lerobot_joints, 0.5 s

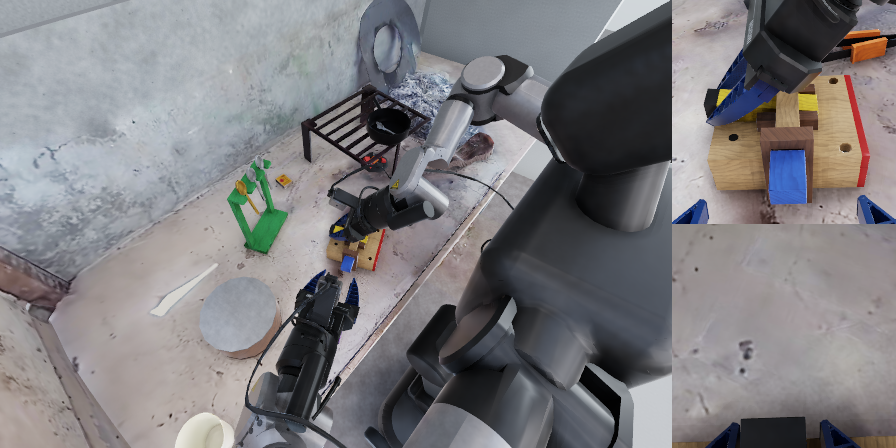R joints -93 -37 96 -115 -34 64 6, 416 39 57, 60 27 -76, 41 -91 0, 34. L joints -17 105 -60 -124 29 -36 67, 287 176 142, 40 -86 -33, -91 -42 -1, 63. Camera 106 382 750, 38 -43 -82, -74 -67 0
{"right_j1.pos": -93.0, "right_j2.pos": -37.3, "right_j3.pos": 96.5, "right_j4.pos": -114.9, "right_j5.pos": -33.9, "right_j6.pos": 64.1, "right_j7.pos": 6.3, "right_grip.pos": 33, "left_j1.pos": -17.1, "left_j2.pos": 104.6, "left_j3.pos": -60.5, "left_j4.pos": -123.5, "left_j5.pos": 29.5, "left_j6.pos": -35.8, "left_j7.pos": 66.9, "left_grip.pos": 62}

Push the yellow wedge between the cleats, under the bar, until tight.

{"right_j1.pos": -101.8, "right_j2.pos": -30.0, "right_j3.pos": 91.6, "right_j4.pos": -85.9, "right_j5.pos": -80.0, "right_j6.pos": 59.4, "right_j7.pos": -30.0, "right_grip.pos": 33, "left_j1.pos": -16.1, "left_j2.pos": 109.3, "left_j3.pos": -60.7, "left_j4.pos": -124.2, "left_j5.pos": 31.0, "left_j6.pos": -40.0, "left_j7.pos": 67.3, "left_grip.pos": 68}
